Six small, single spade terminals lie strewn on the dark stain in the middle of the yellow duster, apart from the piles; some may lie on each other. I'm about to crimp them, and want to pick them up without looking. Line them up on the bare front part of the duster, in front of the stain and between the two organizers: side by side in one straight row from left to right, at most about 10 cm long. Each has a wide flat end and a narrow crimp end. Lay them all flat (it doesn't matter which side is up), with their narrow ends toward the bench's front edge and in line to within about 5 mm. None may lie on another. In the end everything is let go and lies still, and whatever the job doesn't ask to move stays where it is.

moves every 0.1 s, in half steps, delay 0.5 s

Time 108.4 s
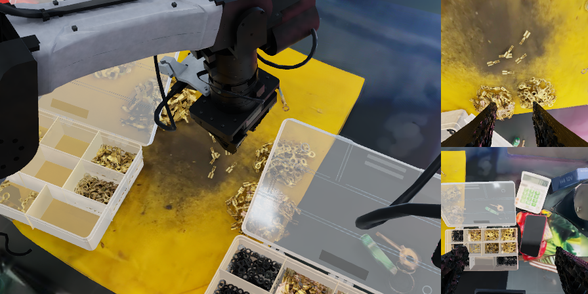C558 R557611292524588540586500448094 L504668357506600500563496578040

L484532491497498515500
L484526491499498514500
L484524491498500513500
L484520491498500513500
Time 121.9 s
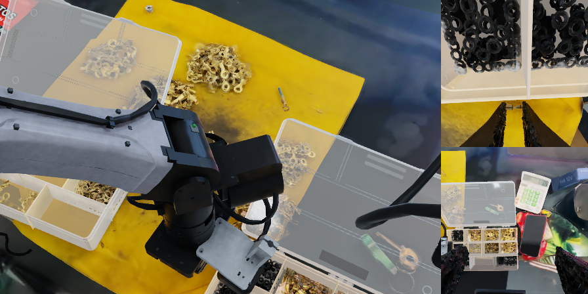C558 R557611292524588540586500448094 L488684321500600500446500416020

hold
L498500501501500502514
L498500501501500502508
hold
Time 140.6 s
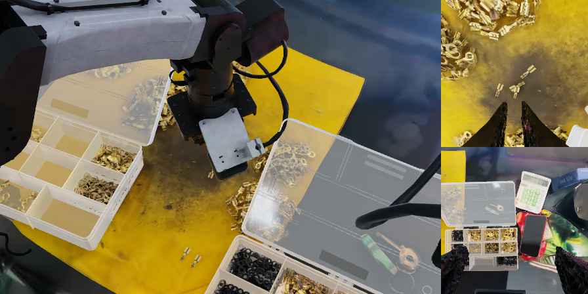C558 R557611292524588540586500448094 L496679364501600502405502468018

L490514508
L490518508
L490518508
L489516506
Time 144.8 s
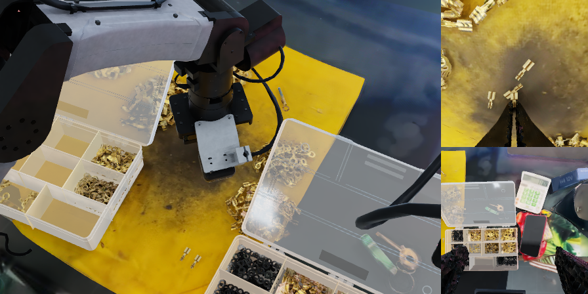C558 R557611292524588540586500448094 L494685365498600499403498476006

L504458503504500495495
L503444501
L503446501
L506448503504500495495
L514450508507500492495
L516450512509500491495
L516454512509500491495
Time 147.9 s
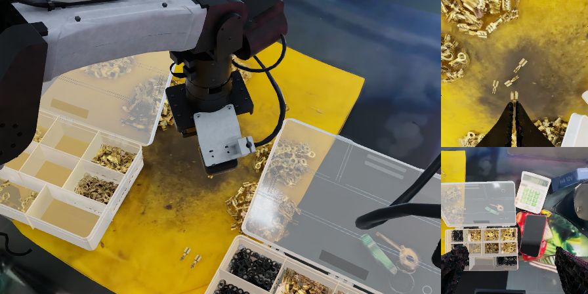C558 R557611292524588540586500448094 L493674360499600501405500468005

L477504426503458496495
L487500443503464494495
L490500444505460493495
L488504440505456493495
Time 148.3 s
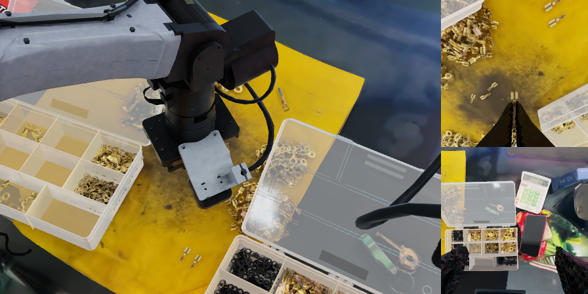C558 R557611292524588540586500448094 L487671346497600499412497454005

L483508432504456495495
L489522442504448495495
L494536460503442494495
L497536479502450495495
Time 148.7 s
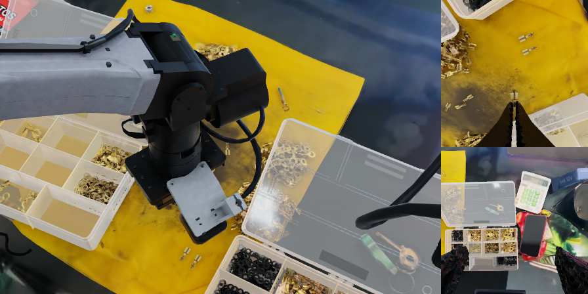C558 R557611292524588540586500448094 L483670335496600499419496441005

L505524493503424494495
L514510501507394492495
L514506504505368493495
L510506501505356493495
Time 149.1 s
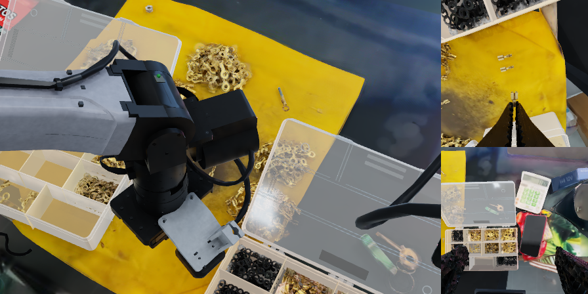C558 R557611292524588540586500448094 L479672324495600499432496427005

L507506501503348494495
L505506502504346495495
L505506502504344495495
L507506501504342495495
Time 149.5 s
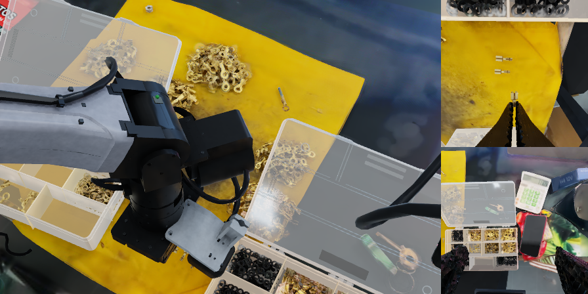C558 R557611292524588540586500448094 L479675323496600499466498406005

L507520501503372494495
L505532502503404494495
L505538502502434495495
L511534503502452495495
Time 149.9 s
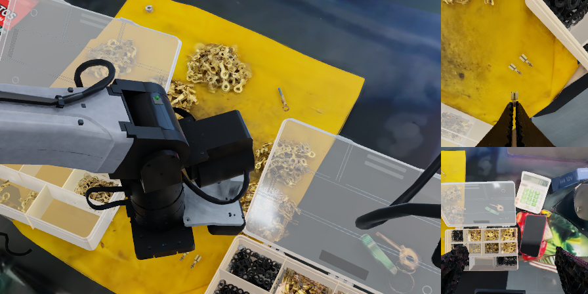C558 R557611292524588540586500448094 L479675322496600499535500406005

L514532504502468495495
L509536504502480495495
L505540502501488497495
L503540501499492498495
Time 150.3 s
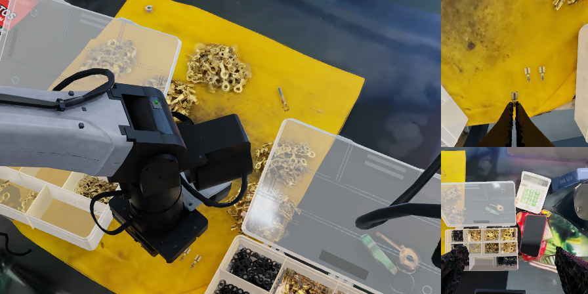C558 R557611292524588540586500448094 L478677322496600498577502436005

L505538502500492500495
L504540503500494500495
L503538501498494501495
L500532500
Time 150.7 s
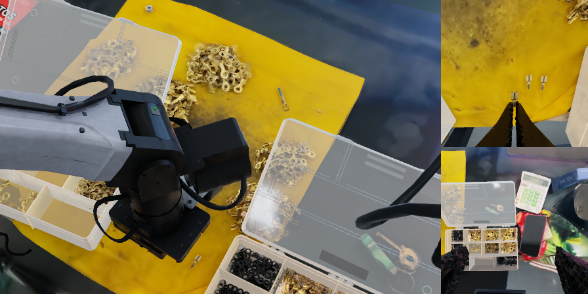C558 R557611292524588540586500448094 L479679322499600499583501444005

L501528502
L500526500
L500526500
L500526500
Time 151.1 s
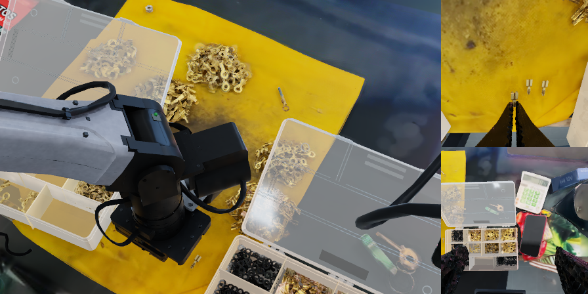C558 R557611292524588540586500448094 L480681322499600499583500445005

L498522501
L500514500
L503504501
hold
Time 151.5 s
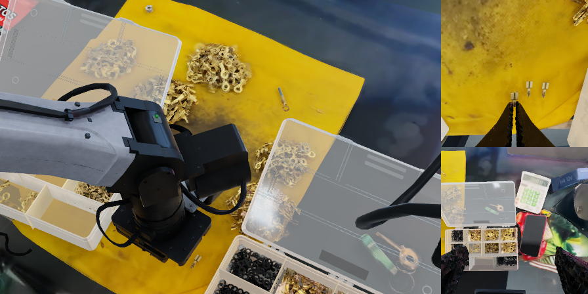C558 R557611292524588540586500448094 L480681323500600499583500445005

hold
hold
hold
L499500498500500500514
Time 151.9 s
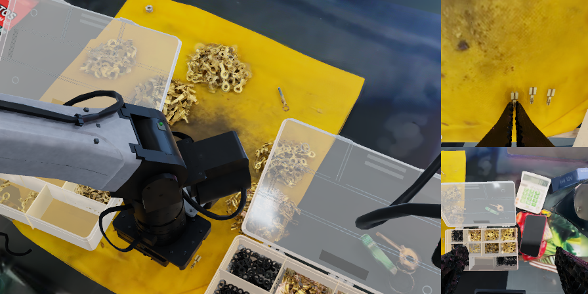C558 R557611292524588540586500448094 L480684322499600499584500446005

L499500498500500500505
hold
hold
hold
hold
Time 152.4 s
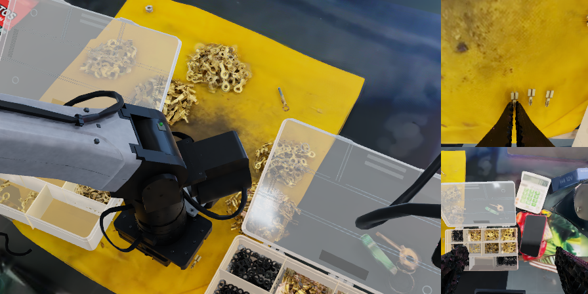C558 R557611292524588540586500448094 L480684322499600499584500446007

hold
L504486503502500495500
L509470504505500488500
L505458502502500495500
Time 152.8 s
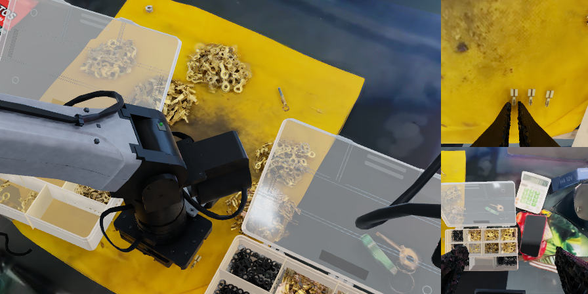C558 R557611292524588540586500448094 L480685322499600499585500447010

L500444500500500500500
L509448525501502502508
L522454548500502500508
L530466570502504499505
L526482581499506503500
L525492582498508505500
L526490581497510504500
L529486582497510504500
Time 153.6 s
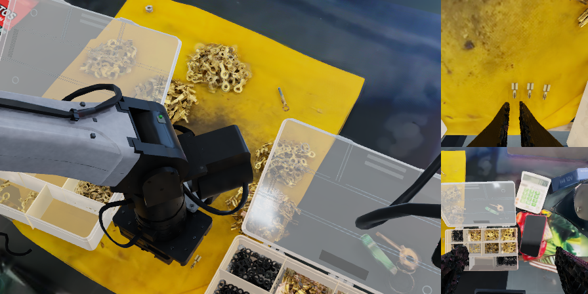C558 R557611292524588540586500448094 L482679325500600500585500447018

L527486583499510503500
L526486581497510504500
L522488573498510505500
L516488562498510505500
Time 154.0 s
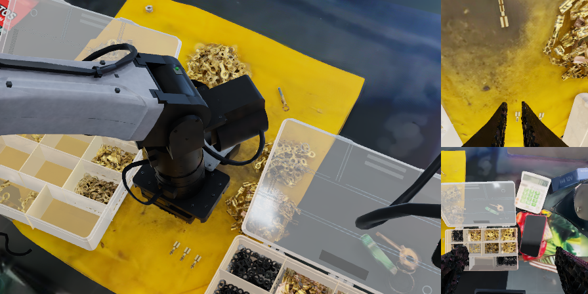C558 R557611292524588540586500448094 L487679338500600500586500448018

L507490542497510506500
L501498531496510505500
L499504528496508505500
L500508525497508504500
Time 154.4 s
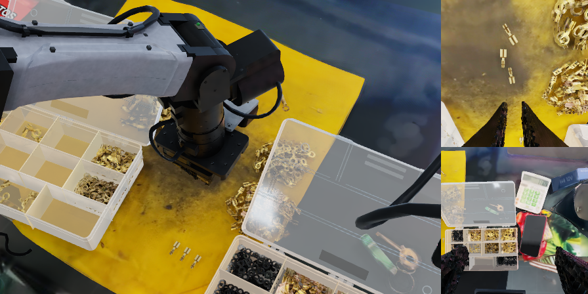C558 R557611292524588540586500448094 L494679352501600501585500447018

L500504521497506504500
L498504513499506503500
L499504510498506501500
L498508508
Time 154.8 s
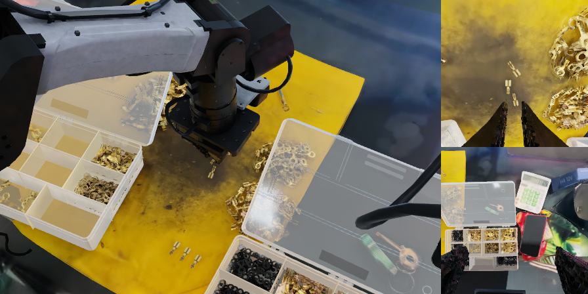C558 R557611292524588540586500448094 L496679358500600500584500445018

L498512508
L498516508
L499516507
L499516507
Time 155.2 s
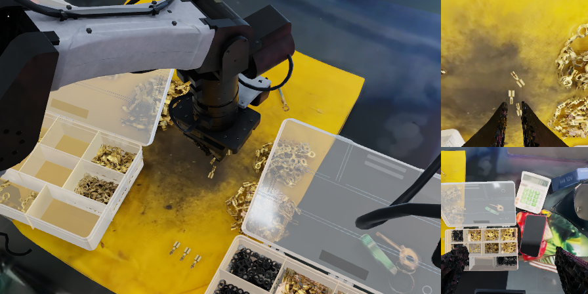C558 R557611292524588540586500448094 L496681359499600499583500444018

L497514506
L497512506
L497510506
L497510506
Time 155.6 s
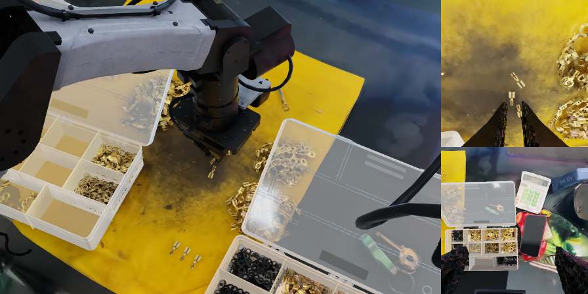C558 R557611292524588540586500448094 L496682359499600499582500443018

L497510506
L496508505
L499504503
hold
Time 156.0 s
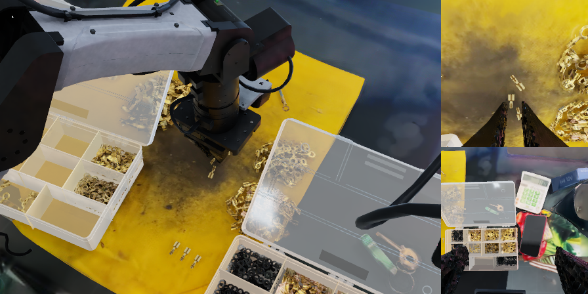C558 R557611292524588540586500448094 L496682360499600499582500443018

hold
hold
L499510498499500503500
L495520496497500506500
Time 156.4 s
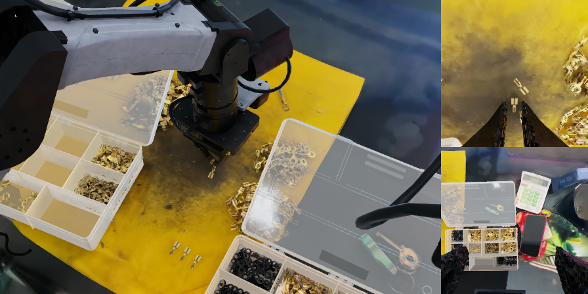C558 R557611292524588540586500448094 L496684360499600499582501443018

L495522496497500506500
L495518496
L495518496
L496518497
L495518496497500504488
